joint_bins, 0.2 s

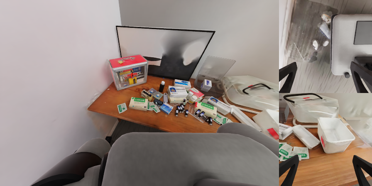R joints 37 1 105 -125 22 30 -57, 85 -636 199, 73 -63 -26, -61 -77 16, 89. L joints 59 58 13 -129 53 49 19, 140 290 -187, 9 0 -100, 0 -100 0, 89. Torso joints 581. Base. Camera 66 61 569, 70 0 -72, 1 -100 1

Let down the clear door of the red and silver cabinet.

128 128 128 128 128 128 128 253 128 128 128 128 128 128 128 252 128 131 127 132
